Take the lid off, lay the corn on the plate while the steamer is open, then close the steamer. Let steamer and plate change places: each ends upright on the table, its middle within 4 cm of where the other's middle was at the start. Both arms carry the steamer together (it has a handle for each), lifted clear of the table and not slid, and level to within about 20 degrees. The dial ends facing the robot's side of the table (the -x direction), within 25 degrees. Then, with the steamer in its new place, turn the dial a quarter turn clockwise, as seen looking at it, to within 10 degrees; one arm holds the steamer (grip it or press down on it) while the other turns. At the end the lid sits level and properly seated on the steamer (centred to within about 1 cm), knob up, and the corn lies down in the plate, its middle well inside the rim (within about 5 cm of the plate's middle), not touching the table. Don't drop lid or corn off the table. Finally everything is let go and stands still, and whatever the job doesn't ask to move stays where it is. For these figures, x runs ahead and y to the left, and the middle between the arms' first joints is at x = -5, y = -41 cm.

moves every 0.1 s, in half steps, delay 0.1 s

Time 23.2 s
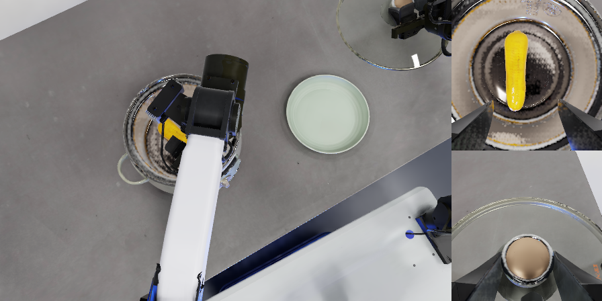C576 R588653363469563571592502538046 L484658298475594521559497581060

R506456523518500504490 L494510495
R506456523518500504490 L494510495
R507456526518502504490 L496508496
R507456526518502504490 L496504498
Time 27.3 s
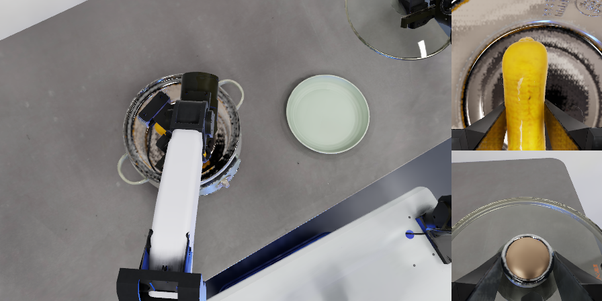C576 R591650366470559575593501537046 L473675302472594520565504576032

R500484504506500501490 L509380500507530495490
R500484504506500501490 L537416503504532496490
R499484506506500501490 L562448506504530497490
R499484506506500501490 L572470509504528497490
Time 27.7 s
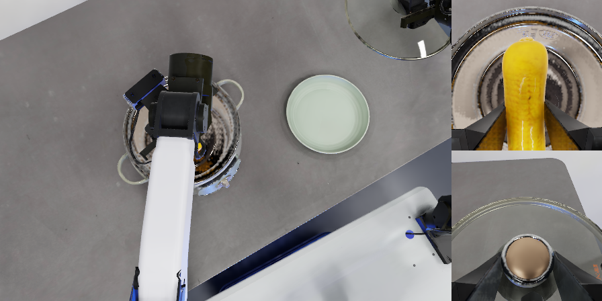C576 R591650366470559575593501537046 L476658303476593528575499566032

R499484506506500501490 L574486512505526498490
R500484504506500501490 L575500515504522500490
R500484504506500501490 L581504520504522500490
R500484504506500501490 L581502522506522501490
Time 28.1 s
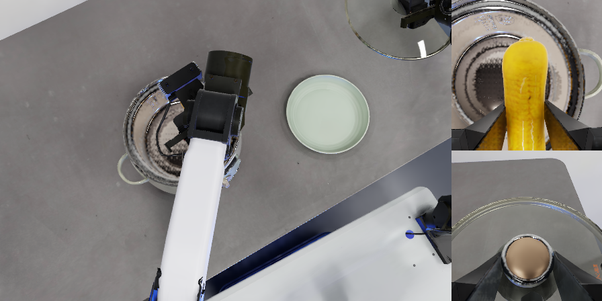C576 R591650366470559575593501537046 L490656305481593533584498554032

R499486506 L578500523508522502490
R500486504 L576500522508520502490
R500488504 L579502521508520502490
R501490503 L579502521506520501490
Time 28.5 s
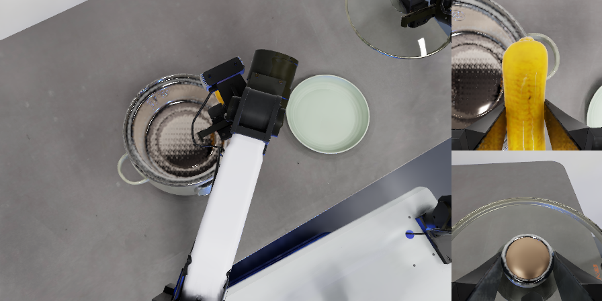C576 R591649367470558576593500537046 L504657308484591538590498543032

R499492502 L579500521506522501490
R499492502 L577508520505522503490
R499492502 L576514518505522503490
R498492504 L577516520505522503490
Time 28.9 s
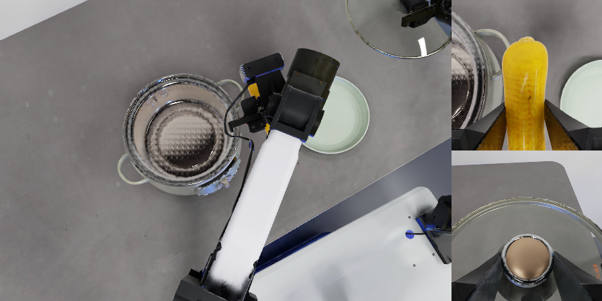C576 R591649367470557576593500537046 L521659312489590542596498529032

R500492504 L575522520504522500490
R499494502 L571530520504522500490
R499494502 L569536519504522500490
R499494502 L569542519503522499490
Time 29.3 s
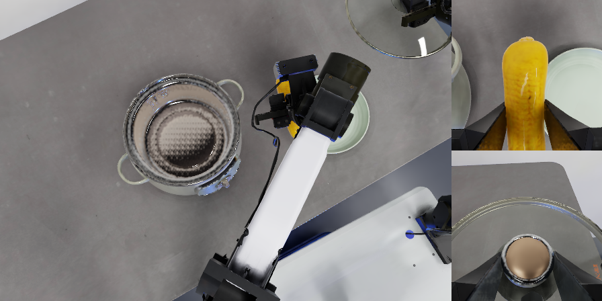C576 R591649367470557576593500537046 L532664315492589545598499519032

R499494502 L568548516501520498490
R499494502 L564552514501520498490
R499494502 L563554513501520498490
L562554515501522498490
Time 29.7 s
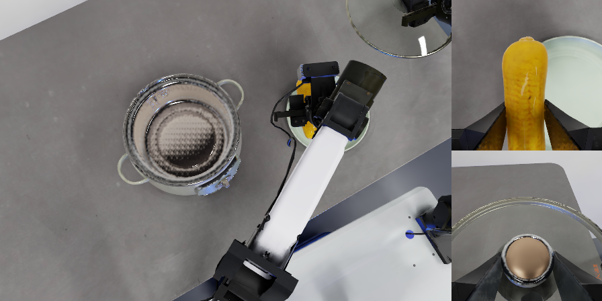C576 R591648367470557576593500537046 L542674317496589545600501508032

L556552512500520496490
L540534509500514496490
L536526509502512496490
L536524509502512496490
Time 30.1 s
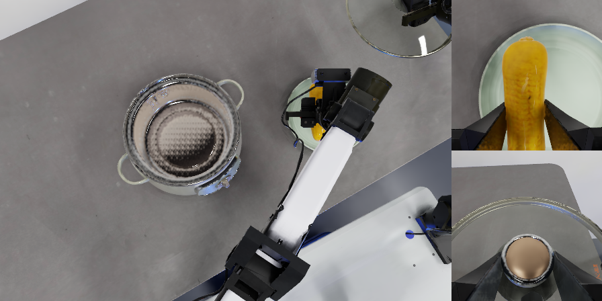C576 R591648367470557577593500537046 L550683319500589545600501498032

L537528507501512498490
L531524504499510497490
L525518504499510497490
L522514504500508496490
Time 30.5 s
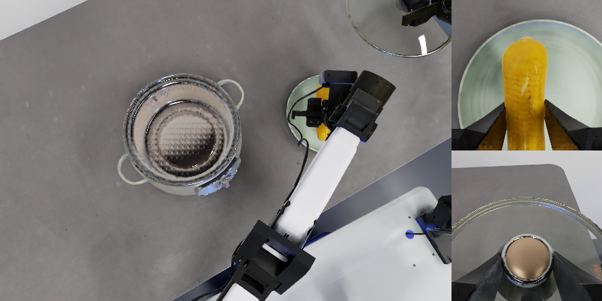C576 R591648367469556577593500537046 L554687320502589545600501494032

L521512504502508496490
L522512504502508496490
L523512503501508498490
L521512502499506497490
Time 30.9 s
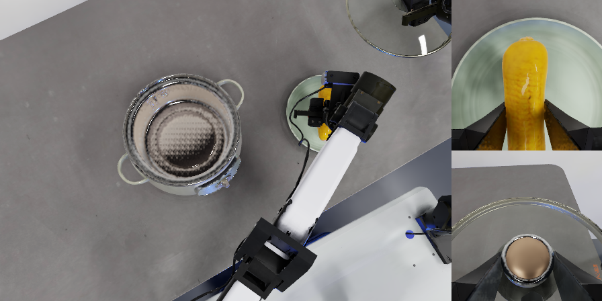C576 R591648367469556577593500537046 L556690321503589545600501491032

L515510501499506497490
L512506499
L509502500
L511500501
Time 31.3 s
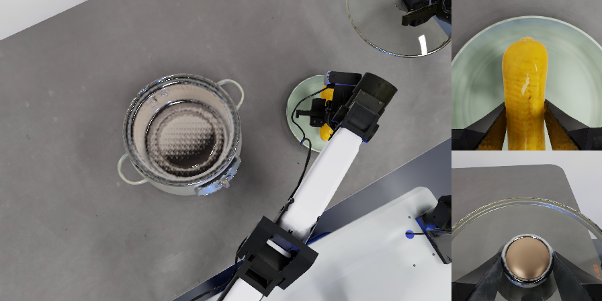C576 R591648367469556577593500537046 L557691321503589545599501490032

L511500501
L509502500
L507504499
L509504500
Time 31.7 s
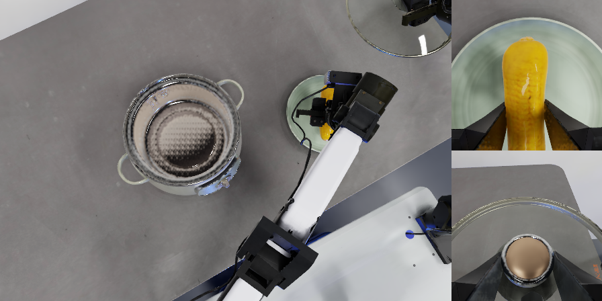C576 R591648367469556577593500537046 L557691321503589545599501490032

L511500501
L509500500
L509502500
L509502500
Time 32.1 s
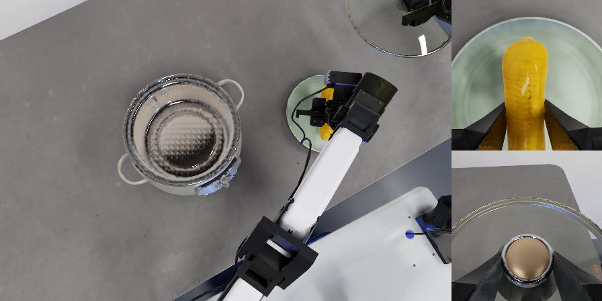C576 R591648367469556577593500537046 L557691321504589545599501490032

L509500500
L508504497
L509502500
L511498501
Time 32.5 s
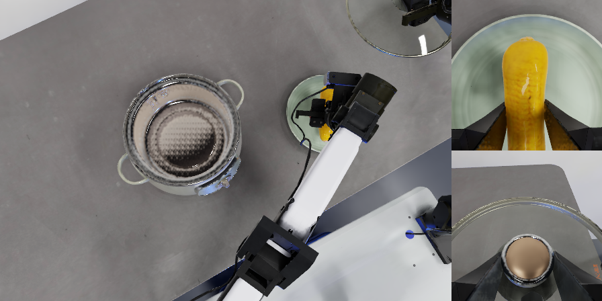C576 R591648367470556577593500537046 L557691321503590544599501490032

L511498501
L509502500
L509500500
L509500500
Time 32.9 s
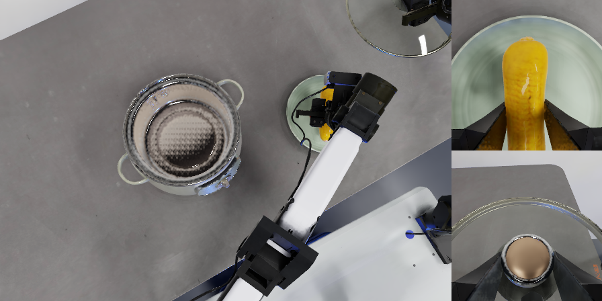C576 R591648367470556577593500537046 L557691321503589545599501490032

L509498500
L510496503
L510496503
L511496501
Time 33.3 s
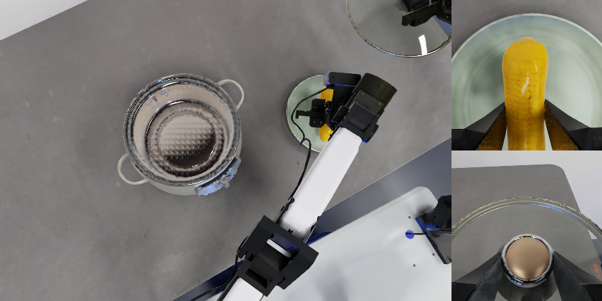C576 R591648367470556577593500537046 L557691321503590544599501490032

L511498501
L511498501
L516502508
L521508515
L516522508
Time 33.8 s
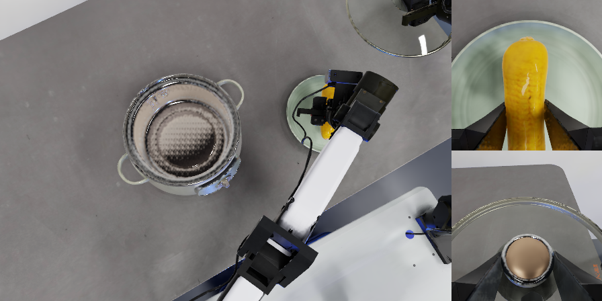C576 R591648367470556577593500537046 L558690322504589546599501490032

L510534498
L510526498
L512514504
L512506504502502496523
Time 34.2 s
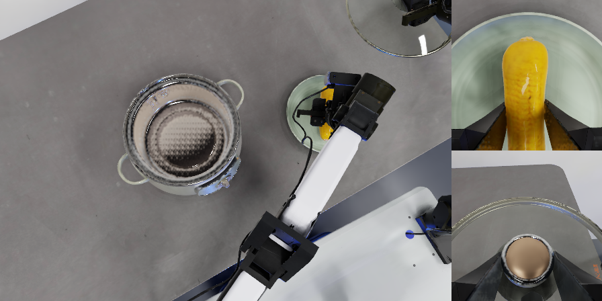C576 R591648367470556577593500537046 L559696322503590544599502490032

L512498504503502495523
L510498503502502496519
L509498500
L511494501
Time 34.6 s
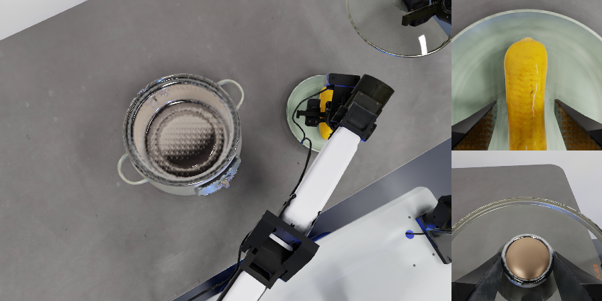C576 R591648367470556577593500537046 L559696323503589545599501490053

L509498500
L507498499
L506486492
L506468487
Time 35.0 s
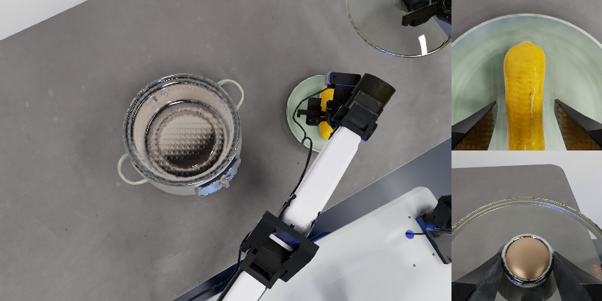C576 R591648367470556577593500537046 L559696323503590544599501490053

L505436480
L503418477
L499418475
L485428472499496497500
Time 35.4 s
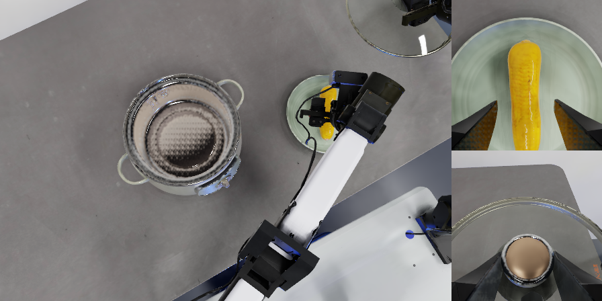C576 R591648367470556577593500537046 L559686319504589545599501489053

L469436469499494497500
L461438470499492497500
L454440475502490496500
L445450475502488496500
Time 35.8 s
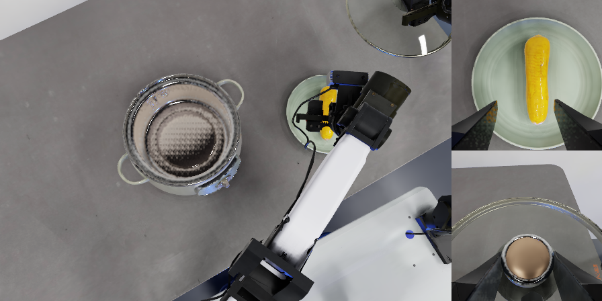C576 R591648367470556577593500537046 L553675313502590544600501493053

L440456477500486496500
L465468489502490496500
R489500495500498500490 L465468489502492496500
R479498489500496500490 L455468478499490497500
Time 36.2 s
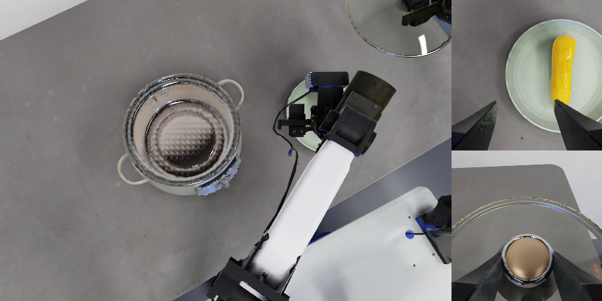C576 R591648367470556577593500537046 L542668309499590543600501501053

R471498486500494500490 L442458473500488496500
R453500477497490501490 L435458474503486495472
R440502468497488501490 L436466472500486496472
R432502462496486500490 L437470473500486496483
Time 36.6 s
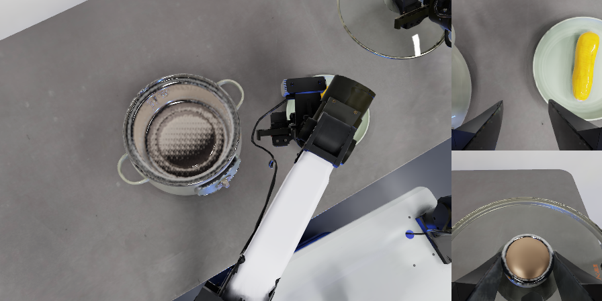C576 R584646364466555576591499542046 L531662304496591542600501509035

R459504475496492500490 L463478484502492496500
R460504478496492500490 L462484483502492496500
R453500474498492499490 L451486478500490496500
R433496464500486500490 L435480474500488496500
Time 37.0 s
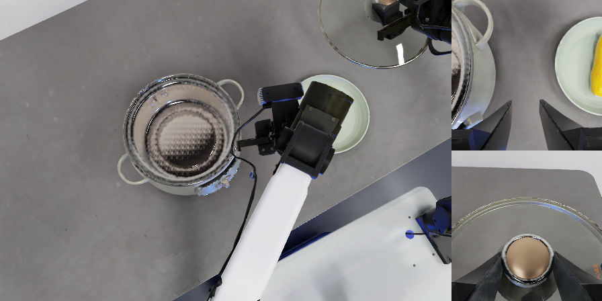C576 R574646359461556573588499548046 L521660299493591541599501516025

R453496474499490502490 L459482484503492495500
R457498479498492499490 L462490481502492496500
R453498477498492499490 L454496475500492496500
R434496467498488499490 L437492473501488494500
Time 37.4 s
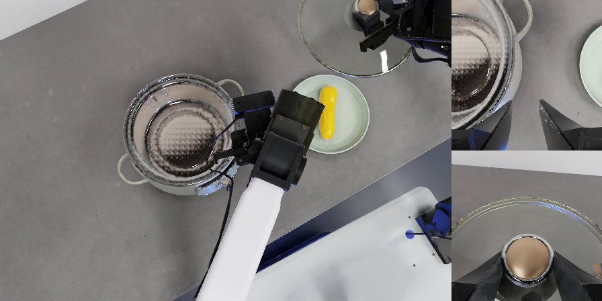C576 R563644354455556570584499555046 L510658295490591539597501523025

R453500477497490501490 L461488485503492495500
R457502479498492499490 L463490484503494495500
R453502477499492497490 L453494477502492496500
R434500467498488499490 L436492472502490496500
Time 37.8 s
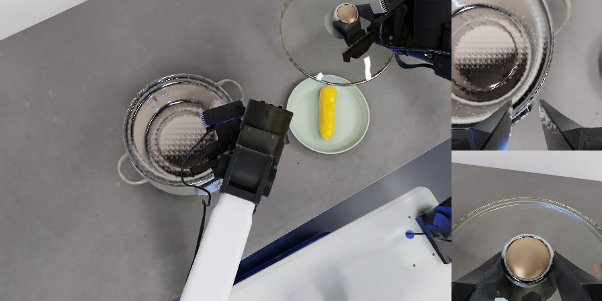C576 R553643349449555566579499561046 L500658290488592537595501530025

R454502475497490501490 L462490486504494496500
R458504477498492499490 L463492484503494495500
R452502476499492497490 L454494479502494496500
R434502467499488497490 L436492472502490496500
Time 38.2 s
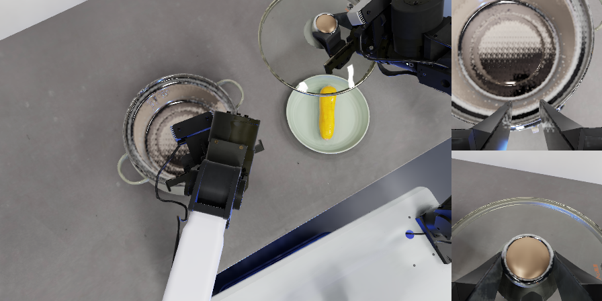C576 R543642344444556562574499567046 L489658286485592536593500537025

R454502475497490501490 L462492483502496496500
R460504478498494499490 L463494484502496496500
R453504477499494497490 L454496479502494496500
R435504465499488497490 L436494472502490496500
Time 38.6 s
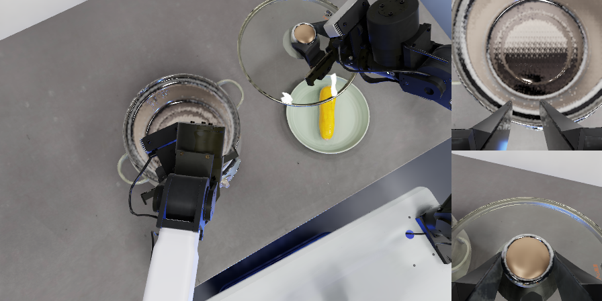C576 R531641338440556557568499573046 L477658280483593534590501545025

R455506473498490499490 L463492484504496497500
R458506477498492499490 L462496486504496497500
R450504475498492499490 L451500482502494496500
R435504465498488499490 L435498479502490496500
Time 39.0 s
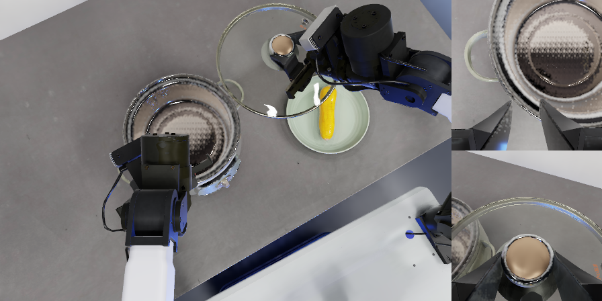C576 R522641332436556552563499578046 L469658277481593532587501550025

R456506471498490499490 L463496488504496496500
R460508473499492497490 L462500490504496496500
R451506473499492497490 L452504489504494497500
R437506464501488498490 L434504485503492499500
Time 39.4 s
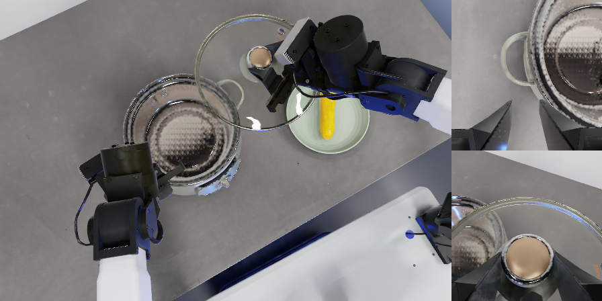C576 R511641326432556547556499583046 L456660272479593529582501557025

R458508472498490499490 L461500494
R460508473498492499490 L461500494505498498500
R449506472501492498490 L451504491506494496500
R436508463501488498490 L434506485505490498500
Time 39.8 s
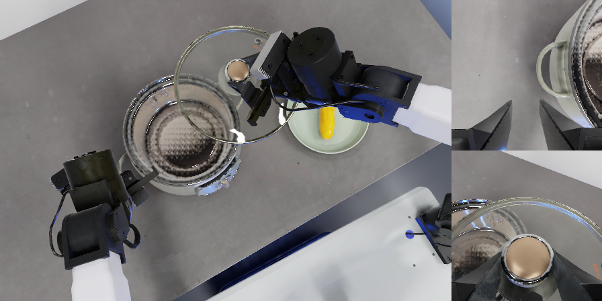C576 R501641320428556542550499587046 L446661268478594527578501562025

R457510470498490499490 L460502496
R460510473499490497490 L488500505
R449508472501490498490 L504496509504506497500
R442508469501490498490 L504496509504504497500
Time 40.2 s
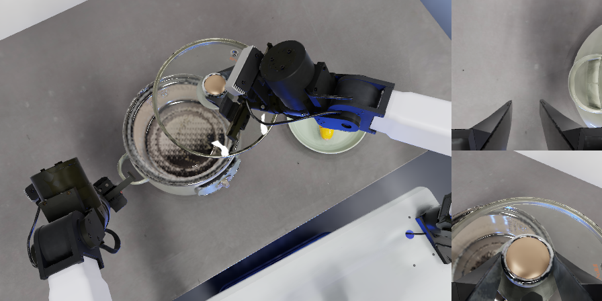C576 R491642314425556536543500590046 L440662267477594527576501564025

R457510470499490497490 L505496507
R467510477499492497490 L506496505
R470508483499494497490 L506496505
R471510486501494498490 L506496505
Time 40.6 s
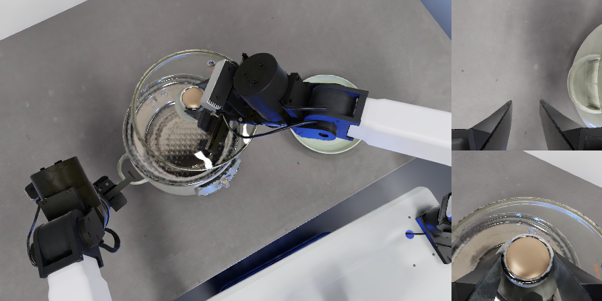C576 R483642309423556530537501593046 L440662267477594526577501564025

R475510483500494496490 L505496507
R479510485 L504496506
R483510489501496498490 L502496505
R487510491 L503496504
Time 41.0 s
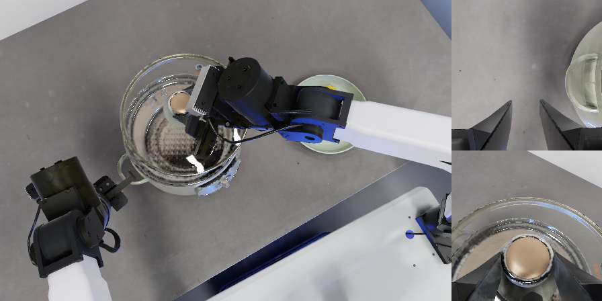C576 R479642306422556528534500594046 L440662267478594527577500564025

R487510494 L501496503
R486506493501498498490 L501496503
R484506492501496498490 L501496503
R491506496 L501496503
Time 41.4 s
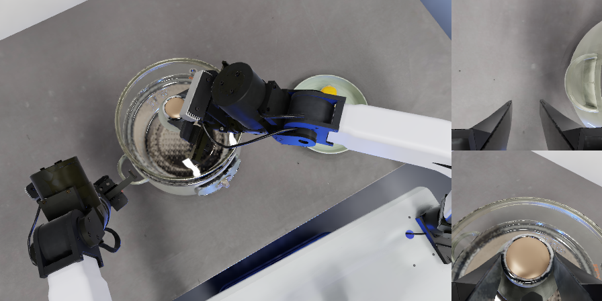C576 R477642304422556527533500595046 L440662267478594527577499564025

R496510498 L501496503
R500510500 L501496503
R500510500
R500510500
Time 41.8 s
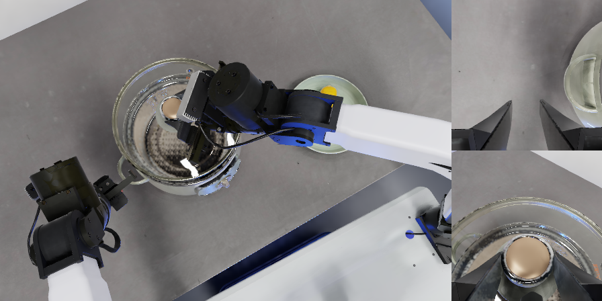C576 R476642304421556527532500595046 L440662267478594528577499564025

R500510500
R500510500
R500510500
R500508500
R500508500
R500504500
hold
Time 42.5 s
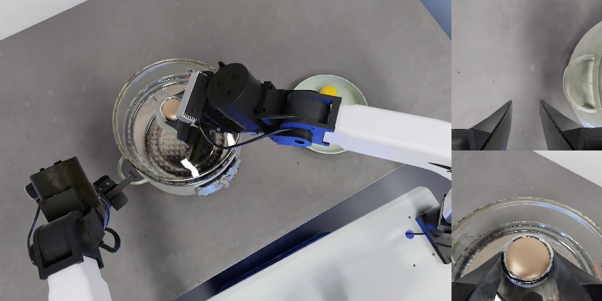C576 R476643304422557526532500595046 L441662268478593528577499563025

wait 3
R500510500
R500516500
R500534500
R500544500
R499544502499502502490
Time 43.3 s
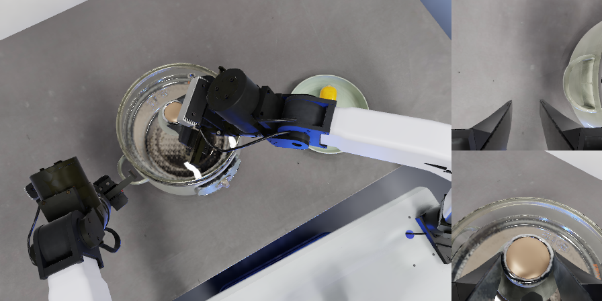C576 R476648304423558526532499595046 L441662268478593528577499563025

R496538503
R496528504
R496528503
R502530501498502499490
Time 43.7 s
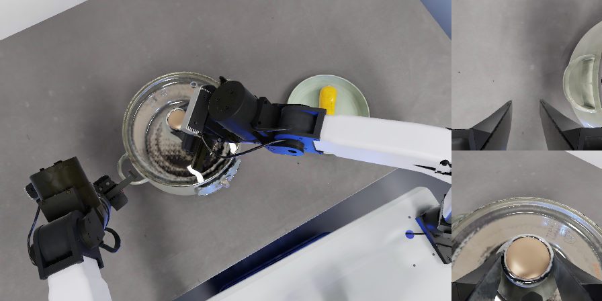C576 R476656303423558526531499595046 L441662268478593528577499563025

R504532502497502496490
R509536500497500492490
R512542499496500487490
R513542497496500487517
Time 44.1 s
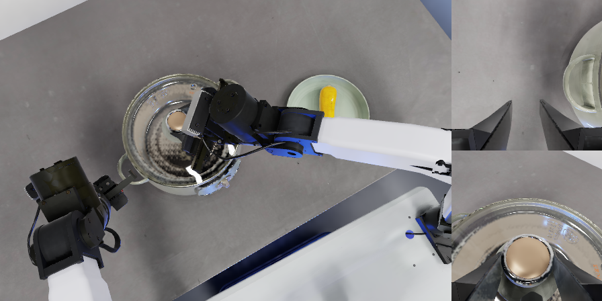C576 R476657303422556526532500595046 L441662268478593528577499563025

R513542497496500487517
R513542496496500487515
R515544496496502487500
R515544496496502487500
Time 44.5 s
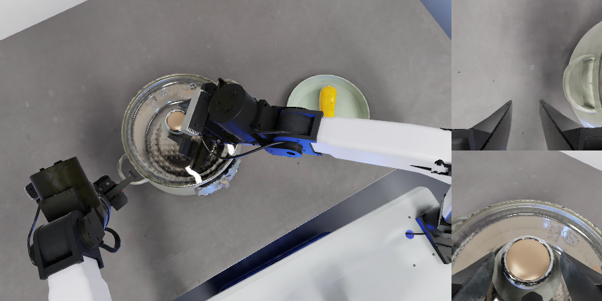C576 R475657303421556526531500595061 L441662268478593528577499563025

R517544497495500484500
R517546497495500484500
R526530493495500484500
R534516490495502484500
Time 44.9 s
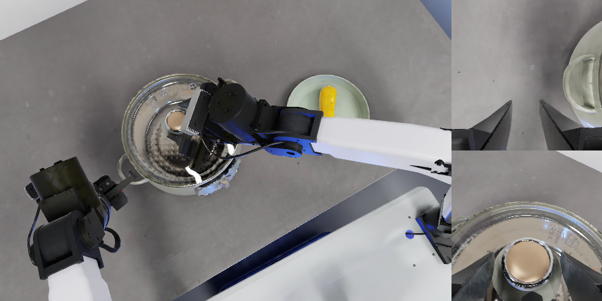C576 R475656303421556526531500595062 L441662268478593528577499563025

R569496492490506484460
R596488496486510484460
R605512505479514483473
R599540511476514481492
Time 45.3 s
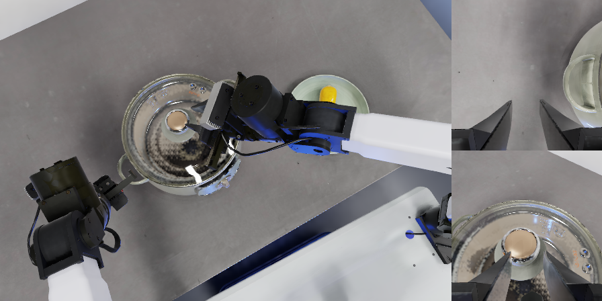C576 R487647304422556528536504593023 L441662268478593528577499563025

R595560511474514480500
R565552503480510481500
R564544503481510484500
R578548505479512483500
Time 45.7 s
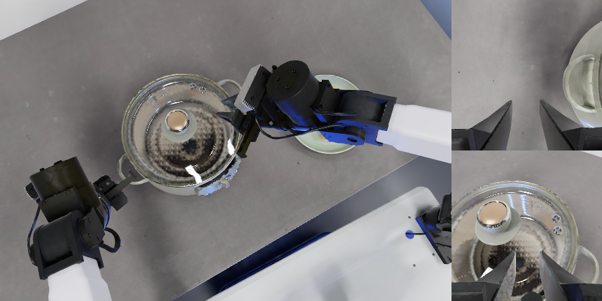C576 R498649307425560527542511590022 L441662268478593528577499563025

R596550510475516483500
R567546504481512484500
R566546502479510485500
R579548503477512484500
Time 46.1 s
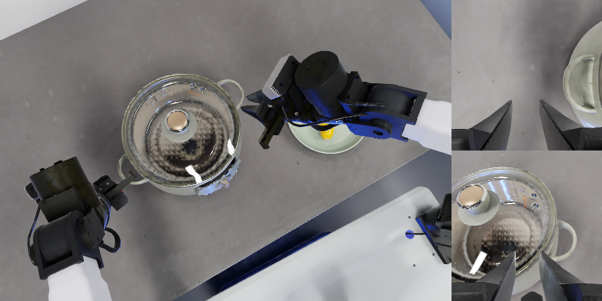C576 R509651310428564528549518586022 L441662268478593528577499563025

R594548509475514483500
R567544500480510486500
R567546495479510485500
R579548499476512486500
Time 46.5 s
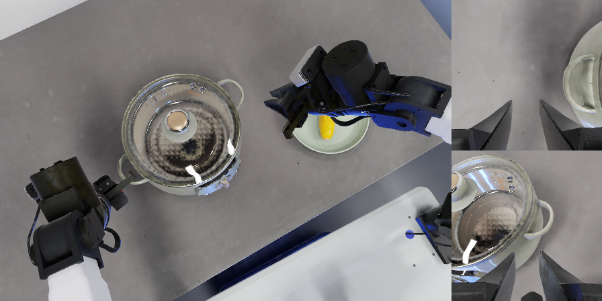C576 R521653312431567527555525580022 L441662268478593528577499563025

R593550506472514484500
R566546497479508485500
R566548493479508485500
R577550494476510486500
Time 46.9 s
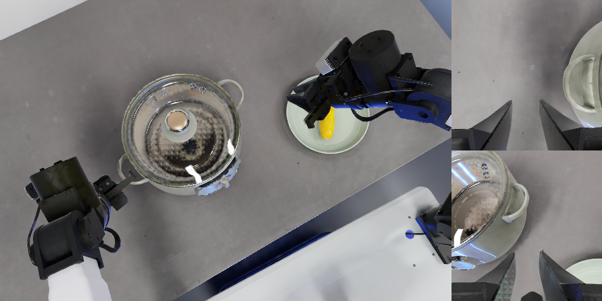C576 R532655315433570526561531573022 L441662268478593528577499563025

R591552501473514487500
R564544492478508487500
R563546489478506487500
R574550490477508488500
